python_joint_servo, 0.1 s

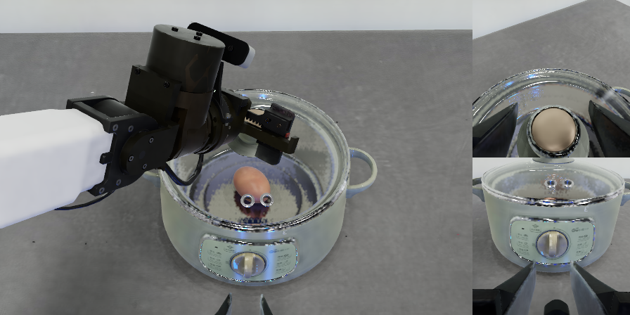R joints 82 110 62 -29 75 76, 224 16 108, 95 -8 -29, -9 -100 0, 29. L joints -35 99 71 1 1 0, 428 -5 199, 70 -52 -49, -60 -80 1, 65. Camera -42 32 617, 69 -2 -73, -2 -100 0
right.servo_j([1.438, 1.916, 1.078, -0.501, 1.311, 1.329])
right.gripper.move(0.029)
left.servo_j([-0.619, 1.729, 1.234, 0.015, 0.021, 0.003])
left.gripper.move(0.065)

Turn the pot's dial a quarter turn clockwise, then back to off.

right.servo_j([1.438, 1.913, 1.079, -0.504, 1.311, 1.325])
right.gripper.move(0.028)
left.servo_j([-0.622, 1.743, 1.224, -0.026, 0.017, 0.003])
left.gripper.move(0.068)
